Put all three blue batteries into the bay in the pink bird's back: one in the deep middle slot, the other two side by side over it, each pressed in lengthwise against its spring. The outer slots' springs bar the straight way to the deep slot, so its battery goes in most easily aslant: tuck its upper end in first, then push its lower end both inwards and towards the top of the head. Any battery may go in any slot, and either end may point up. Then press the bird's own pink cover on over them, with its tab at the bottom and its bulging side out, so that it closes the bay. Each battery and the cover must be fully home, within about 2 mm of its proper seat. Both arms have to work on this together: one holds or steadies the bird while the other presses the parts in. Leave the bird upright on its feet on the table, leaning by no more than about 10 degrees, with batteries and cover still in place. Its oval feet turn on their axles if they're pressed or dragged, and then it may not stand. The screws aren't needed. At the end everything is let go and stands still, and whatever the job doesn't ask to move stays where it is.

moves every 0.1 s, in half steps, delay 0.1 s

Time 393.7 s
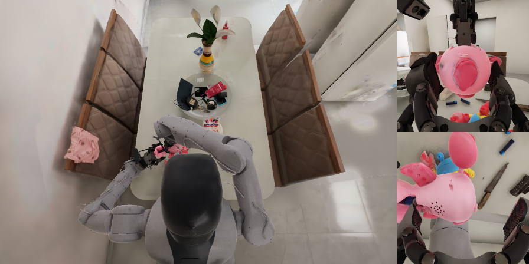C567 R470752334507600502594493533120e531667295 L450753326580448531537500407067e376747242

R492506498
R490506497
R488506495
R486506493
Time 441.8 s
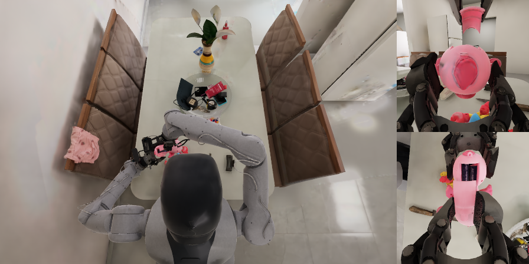C567 R453738326467594489468500595026e546673302 L450753326580448531537500407067e376747242

R490506507
R492504504
R496502502
Re502512506
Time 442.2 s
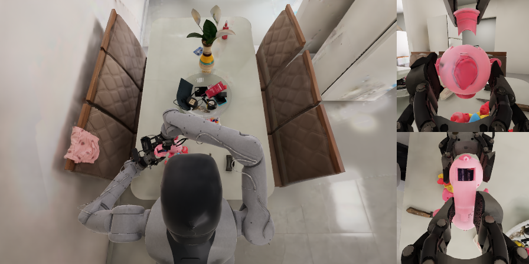C567 R452739327467594488466500594026e545674303 L450753326580448531537500407067e376747242

Re502512506
hold
R502498502
hold
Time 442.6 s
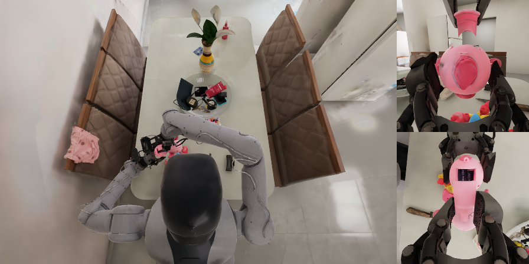C567 R452739327467594488466500594026e545675303 L450753326580448531537500407067e376747242

hold
hold
hold
hold
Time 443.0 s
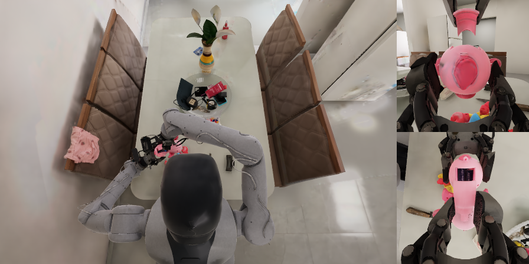C567 R452739327467594488466500594026e545675303 L450753326580448531537500407067e376747242

R496508498
R492514498
R486524495498498502490
R484532497
R490530497
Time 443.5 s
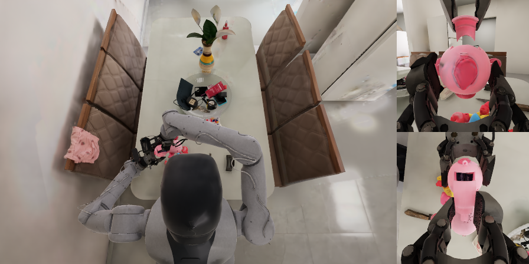C567 R450743327466593488466500594026e544677304 L450753326580448531537500407067e376747242

R494524496e496522508
R498516498e500520508
R498512494
R500504498498500500514
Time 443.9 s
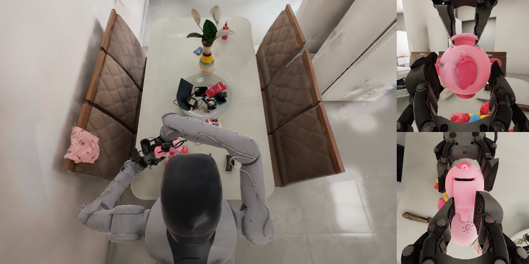C567 R449746327466593488466500594026e544680305 L450753326580448531537500407067e376747242

R500502498498500500511
R500500500500500500508
hold
hold
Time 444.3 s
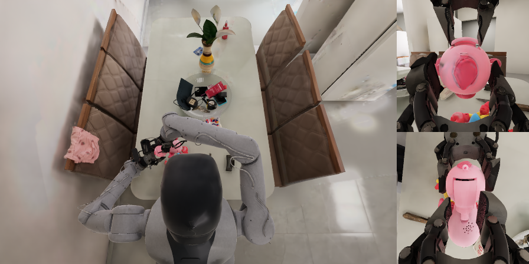C567 R449747326466593487466500594036e543680305 L450753326580448531537500407067e376747242

hold
R500496500
R500492500
R500484500500500498500
R502480502502500496500
R500482502506500492474
R500488498505500488474
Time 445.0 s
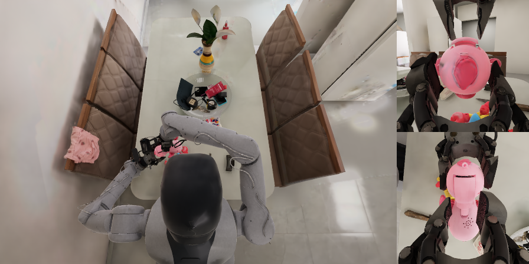C567 R450744327469594488466500594026e542679305 L450753326580448531537500407067e376747242

R498496498503500490484
R498502500504500494500
R498510500
R498512500
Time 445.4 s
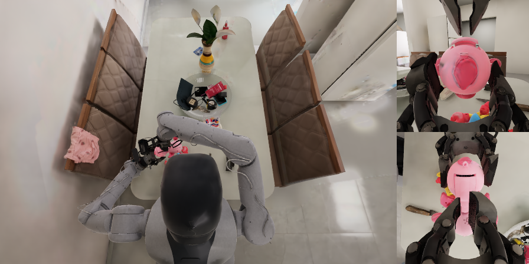C567 R450743327474596491466500594011e539678304 L450753326580448531537500407067e376747242

R498510498
R500512496
R498514496
R500514496
